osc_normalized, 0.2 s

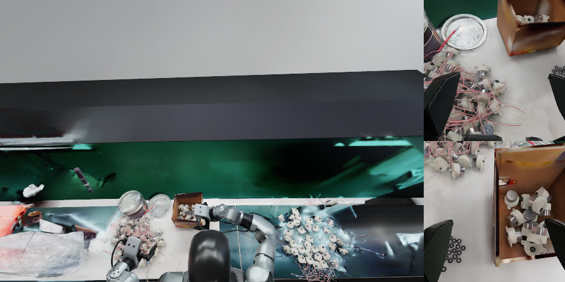R 269 90 150, 5 78 -62, 100 -7 -1, 82. L 153 287 196, 76 -27 -59, -31 -95 3, 82. Camera -42 -5 1072, 66 1 -75, 0 -100 -2

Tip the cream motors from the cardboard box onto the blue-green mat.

[-0.001, 0.010, -0.034, 0.000, 0.000, 0.000, -0.03, 0.000, 0.000, 0.000, 0.000, 0.000, 0.000, -1.00]
